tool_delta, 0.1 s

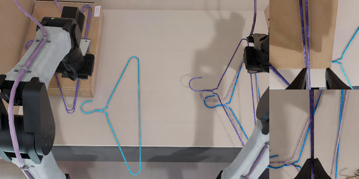R 383 736 372, 2 100 0, 100 -2 -10, 3. L -167 715 338, 0 100 1, 100 1 -8, 23. Camera 836, 0 93 38, 100 0 0

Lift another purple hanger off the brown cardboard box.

R505530529502498485497 L500497523500497500501
